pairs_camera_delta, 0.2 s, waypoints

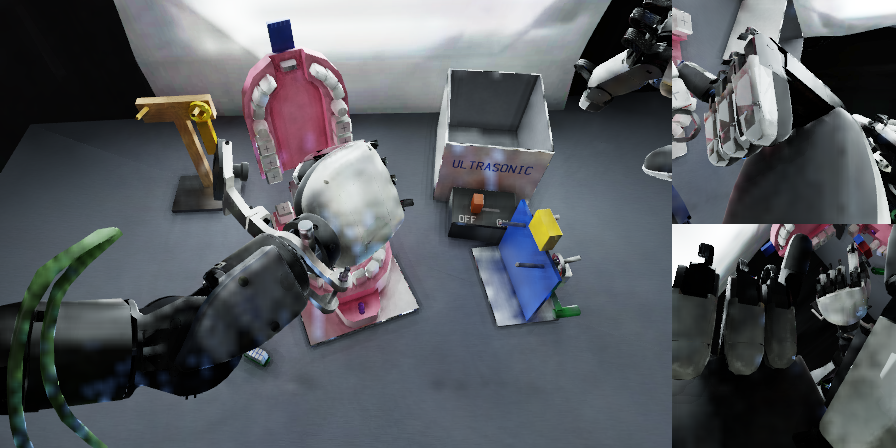R 248 -82 355, -37 42 82, 69 72 -6, 54, tips 38 111 71, 39 33 79, 25 72 4, 39 72 -9, 54 69 -26. L -11 -10 475, 9 32 94, 80 -58 12, 19, tips 31 -91 68, 31 -48 68, 17 -69 6, 32 -69 -7, 46 -70 -20. Camera 485, -5 -59 -81

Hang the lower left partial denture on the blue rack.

R: position x=+0 y=+0 z=+0 grip=+5 thumb thumb_x=+0 thumb_y=+0 thumb_z=+0 index index_x=+0 index_y=+1 index_z=+0 | L: position x=+26 y=+2 z=-11 rotation rx=-3.7 ry=+3.6 rz=-8.6 grip=-19 thumb thumb_x=+0 thumb_y=-1 thumb_z=+0 index index_x=+0 index_y=+0 index_z=+0
